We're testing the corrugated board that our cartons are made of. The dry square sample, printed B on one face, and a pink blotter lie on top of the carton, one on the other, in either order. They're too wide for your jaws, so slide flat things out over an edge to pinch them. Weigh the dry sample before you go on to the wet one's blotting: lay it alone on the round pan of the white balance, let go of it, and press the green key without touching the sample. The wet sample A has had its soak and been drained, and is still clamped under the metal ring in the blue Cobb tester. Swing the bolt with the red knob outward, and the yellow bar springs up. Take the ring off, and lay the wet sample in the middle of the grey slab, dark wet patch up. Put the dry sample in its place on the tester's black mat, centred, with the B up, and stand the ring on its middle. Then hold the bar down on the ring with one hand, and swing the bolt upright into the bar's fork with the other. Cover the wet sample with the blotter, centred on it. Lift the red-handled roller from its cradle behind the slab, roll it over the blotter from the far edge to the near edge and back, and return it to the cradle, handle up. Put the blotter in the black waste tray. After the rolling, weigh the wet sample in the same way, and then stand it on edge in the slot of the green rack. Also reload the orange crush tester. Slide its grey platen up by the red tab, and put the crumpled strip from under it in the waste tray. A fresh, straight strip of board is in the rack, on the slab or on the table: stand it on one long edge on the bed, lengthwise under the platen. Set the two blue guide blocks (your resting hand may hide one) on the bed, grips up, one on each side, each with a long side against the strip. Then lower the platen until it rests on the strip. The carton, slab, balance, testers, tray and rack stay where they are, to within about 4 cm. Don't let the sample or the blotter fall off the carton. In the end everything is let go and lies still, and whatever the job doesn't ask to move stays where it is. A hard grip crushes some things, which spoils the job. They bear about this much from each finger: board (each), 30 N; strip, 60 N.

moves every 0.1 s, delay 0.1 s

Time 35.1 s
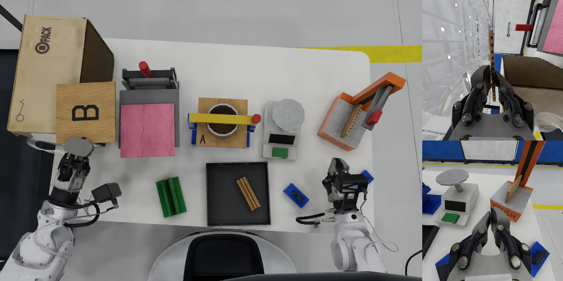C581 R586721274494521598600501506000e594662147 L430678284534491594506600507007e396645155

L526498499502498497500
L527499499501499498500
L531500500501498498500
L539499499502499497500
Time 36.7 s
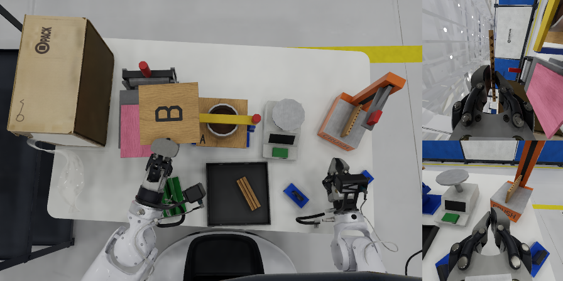C581 R586721274494521598600501506000e594662147 L478679283534489593507599509007e417662159

L526500498499503502500e497501515
L525501498498504502500e492499519
L533503497498507505500
L540502496497507505500
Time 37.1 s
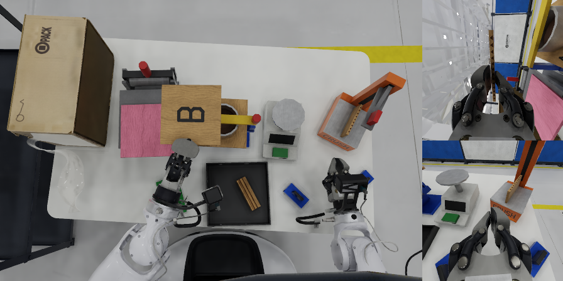C581 R586721274494521598600501506000e594662147 L490680283540493591502600506007e417664164

L527500498498505503500
L527499498499505502500e495499522
L532502498498506504500e495499528
L539503495497508506500
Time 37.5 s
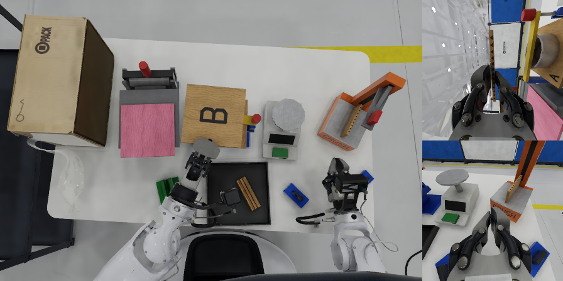C581 R586721274494521598600501506000e594662147 L502680283547498588498600503007e418665170

L526502496498505504500
L526501497499505503500e502500521
L532504498498506504500e504500527
L538504497497507505500
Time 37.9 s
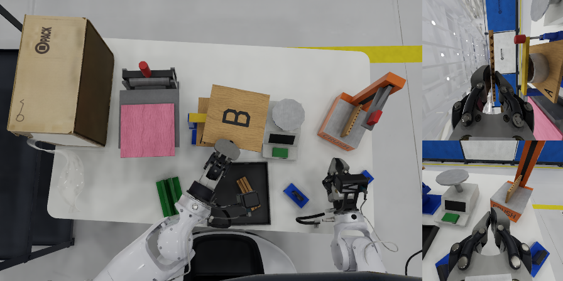C581 R586721274494521598600501506000e594662147 L514681282554504584492600500007e420665178

L527503497498504502500
L526503497499504501500e508500521
L531508498498505503500e510499527
L538507497498506503500
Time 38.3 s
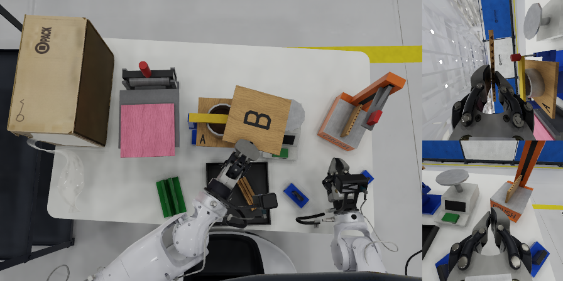C581 R586721274494521598600501506000e594662147 L526683281559509580488599498007e423666186

L526505497498504501500
L525508498498503500500e514500517
L529513500498502499500e519500520
L536514499499503498500
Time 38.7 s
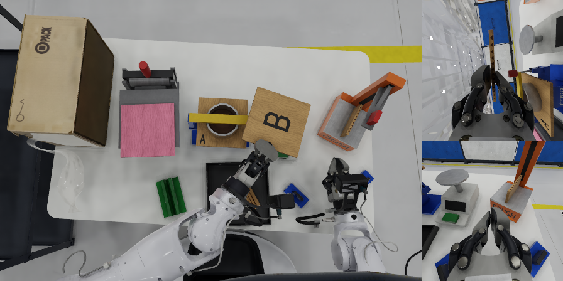C581 R586721274494521598600501506000e594662147 L538686281563512577487599495007e429667193

L524511499
L519516502499500498500
L521523506499499496500e526500511
L525529506498499495500e533499513
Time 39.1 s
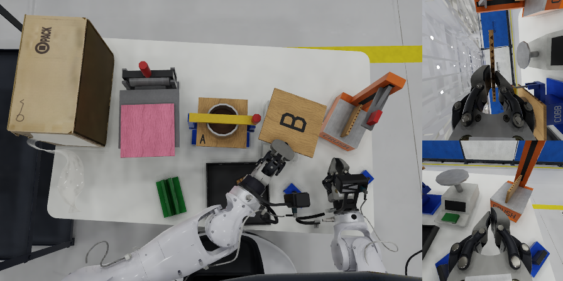C581 R586721274494521598600501506000e594662147 L548691282564510576491599495007e438667197

L515520504
L505523508
L500528515500500499500
L498535518
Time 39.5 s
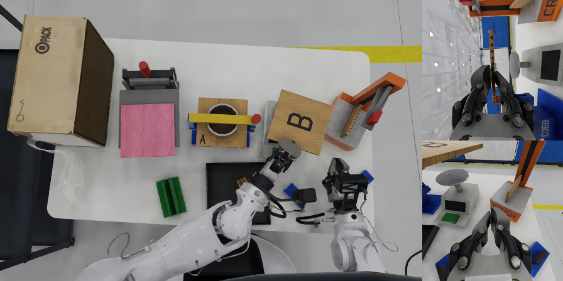C581 R586721274494521598600501506000e594662147 L553700285565508576495600494007e447667201

L498522511
L497518508
L498517509e514495508
L496521509e516495508
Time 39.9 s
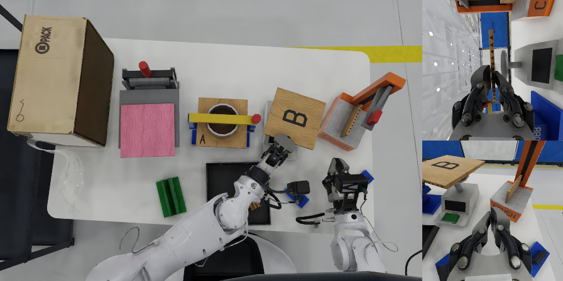C581 R586721274494521598600501506000e594662147 L553709289564508576496600493007e454666203

L497519505
L499512501500500500517
L500505501500499500517
L500501500500500500513
